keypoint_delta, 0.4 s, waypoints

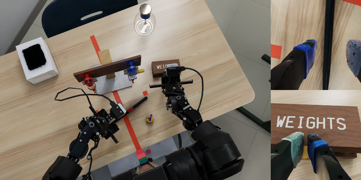R 134 1047 332, -9 59 80, 99 -1 12, 2. L -88 1050 125, 27 94 21, 62 0 -79, 29. Camera 1105, 0 97 23, 100 0 0

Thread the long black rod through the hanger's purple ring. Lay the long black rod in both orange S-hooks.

R504517491506496505497496503 L500500500503500497497500504
